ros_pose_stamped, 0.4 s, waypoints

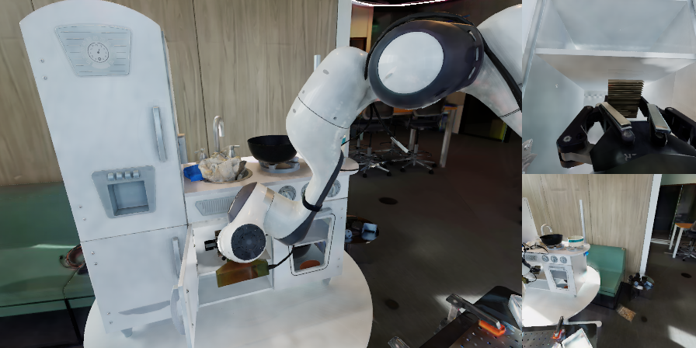R 692 299 60, 85 -16 -51, 19 98 1, 60. Camera -4 536 518, 84 -45 -31, -48 -88 -3
pose: {position: {x: 0.6924, y: 0.2992, z: 0.0600}, orientation: {x: 0.083, y: 0.865, z: -0.043, w: 0.494}}
gripper: {position: 0.0605}

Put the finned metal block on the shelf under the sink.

pose: {position: {x: 0.6980, y: 0.3021, z: 0.0290}, orientation: {x: 0.060, y: 0.877, z: -0.033, w: 0.476}}
gripper: {position: 0.0200}
